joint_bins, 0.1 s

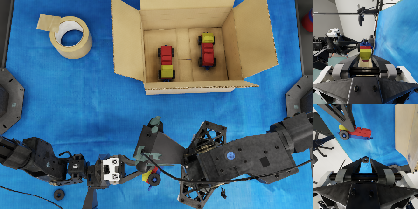R joints 22 14 -11 0 91 40, -157 -88 199, 2 -7 -100, 95 -31 4, 27. L joints -36 21 40 -43 -69 109, -166 15 143, 6 -100 0, 0 0 -100, 31. Camera -162 14 789, 21 -2 -98, 2 -100 2

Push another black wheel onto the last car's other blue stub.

124 135 117 128 129 121 72 128 128 128 128 128 128 77
